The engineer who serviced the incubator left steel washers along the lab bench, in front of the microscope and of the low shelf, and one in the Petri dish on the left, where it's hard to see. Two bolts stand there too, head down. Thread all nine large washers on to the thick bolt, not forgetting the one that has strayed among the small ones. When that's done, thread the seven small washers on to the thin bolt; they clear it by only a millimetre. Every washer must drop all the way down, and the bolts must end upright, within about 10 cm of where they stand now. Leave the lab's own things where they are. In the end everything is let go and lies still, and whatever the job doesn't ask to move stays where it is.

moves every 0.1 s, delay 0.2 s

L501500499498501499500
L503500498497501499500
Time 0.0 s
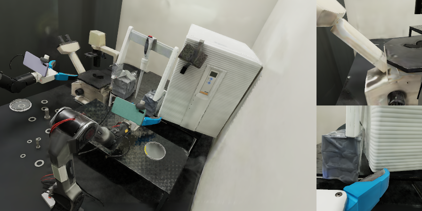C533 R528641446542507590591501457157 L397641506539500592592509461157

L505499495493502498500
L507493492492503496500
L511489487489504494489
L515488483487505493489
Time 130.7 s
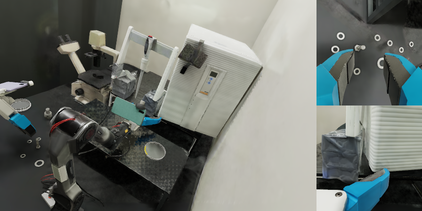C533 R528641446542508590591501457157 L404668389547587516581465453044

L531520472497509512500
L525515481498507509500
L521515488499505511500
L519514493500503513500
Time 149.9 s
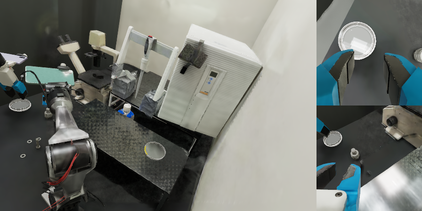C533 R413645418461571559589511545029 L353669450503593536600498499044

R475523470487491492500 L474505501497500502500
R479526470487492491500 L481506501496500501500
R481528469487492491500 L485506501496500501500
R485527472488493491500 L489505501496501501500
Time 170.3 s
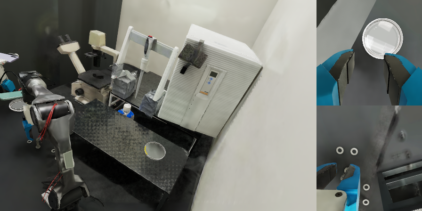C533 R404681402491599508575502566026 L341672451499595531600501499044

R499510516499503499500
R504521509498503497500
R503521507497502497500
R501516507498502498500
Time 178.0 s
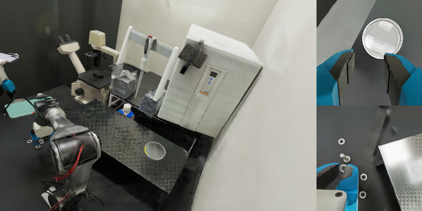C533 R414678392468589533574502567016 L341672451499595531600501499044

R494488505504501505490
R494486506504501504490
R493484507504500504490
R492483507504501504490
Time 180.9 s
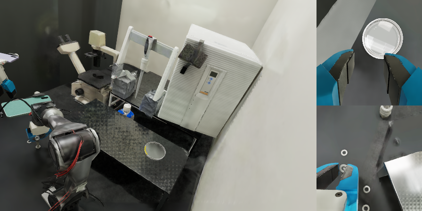C533 R408678397464586537574503567016 L341672451499595531600501499044

R499505502
R500504502
R500504501
R500504501
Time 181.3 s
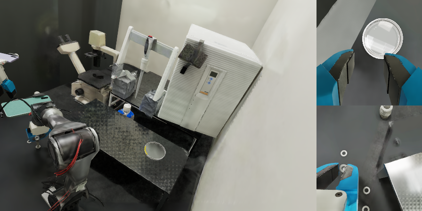C533 R407678397464586537574503567016 L341672451499595531600501499044

R500504501
R501504500
R501503500
hold
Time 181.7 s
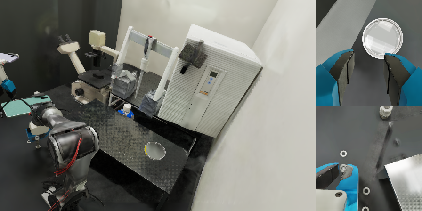C533 R407679398464586537574502567016 L341672451499595531600501499044

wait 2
R500501499499500499490
hold
R501501499497500498490
R502502499496500497490
R502502498495500496490
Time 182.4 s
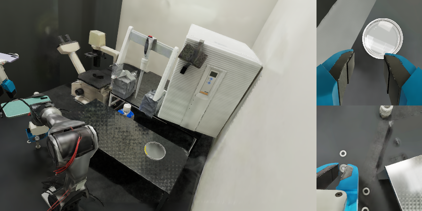C533 R407679398465586537574502567016 L341672451499595531600501499044

R502503497494500495490
R502503496493500494490
R502503496492500494490
R503503496492500494490
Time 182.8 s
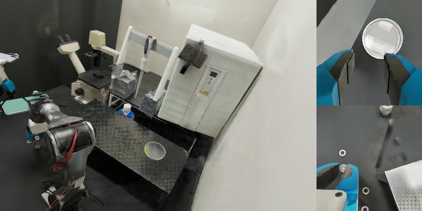C533 R407679398469589532575502567016 L341672451499595531600501499044

R503503495491500493490
R503504494491500493490
R503504494491500493490
R503505493490500493490
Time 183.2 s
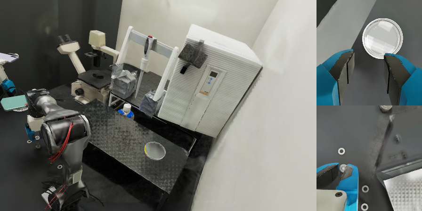C533 R407679399475593526575501566016 L341672451499595531600501499044

R504505493489500492490
R504506492489500492490
R504508491489499491490
R505507490491499494490
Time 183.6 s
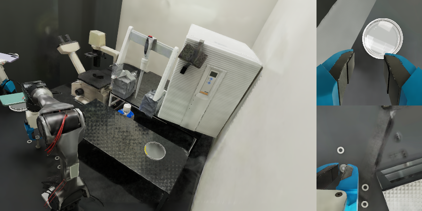C533 R406680400482597519575501566016 L341672451499595531600501499044

R506507489493499496490
R507507489495499497490
R506507489495500497490
R505506489496500498490
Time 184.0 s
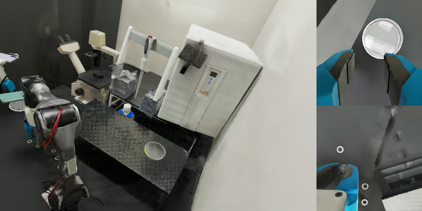C533 R406680400485598515575501566016 L341672451499595531600501499044

R505506490496500498490
R505506491496500498490
R504506492497500498490
R502503495
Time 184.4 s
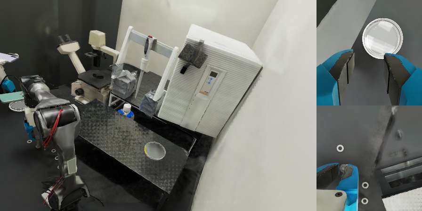C533 R407680399486598514575501566016 L341672451499595531600501499044

hold
R499497502
R499497503
R499497503
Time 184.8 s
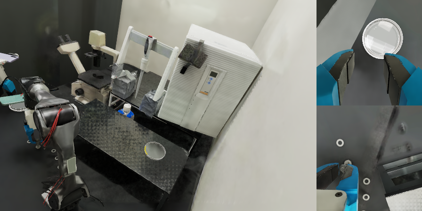C533 R408682397488599511575502566016 L341672451499595531600501499044

R499497502
R498497502
R498498502
R499499502
R499499502
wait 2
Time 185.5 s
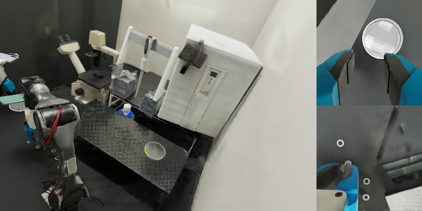C533 R408682397488599511575502566016 L341672451499595531600501499044

hold
R500501501498500499490
R500502501497500498490
R499504500496500497490
R501507498494500496490
R502509498494500495490
R502510497495500496490
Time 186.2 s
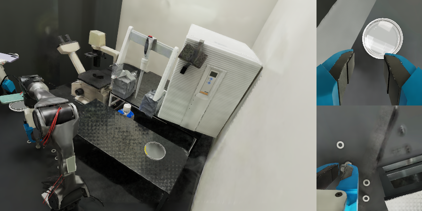C533 R407682398489599510575502566016 L341672451499595531600501499044

R502509497496500497490
R502508498498500498490
R502505498
R501504499
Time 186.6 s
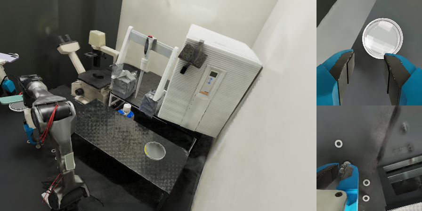C533 R407684397493600506575502566016 L341672451499595531600501499044

R501504498498500499514
R501504498498500499506
R500503498499500500508
R501502499
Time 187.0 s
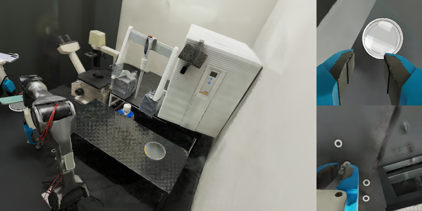C533 R407685397493600506575502566024 L341672451499595531600501499044

R501500499
R501499499
R499497500
R498496502
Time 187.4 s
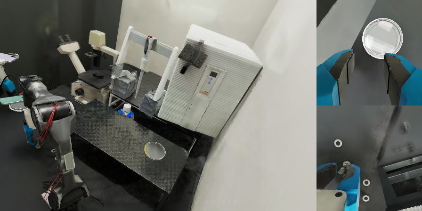C533 R407685397493600506575502566026 L341672451499595531600501499044

R495493505
R493492508
R490490513501500502500
R487488516503501503500
R481495521502501502500
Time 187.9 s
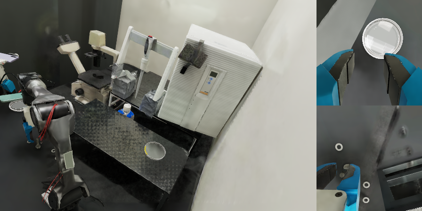C533 R405683400492600506575502566026 L341672451499595531600501499044

R478502522501502501500
R481506517
R488511504498502499500
R493513495497502498500
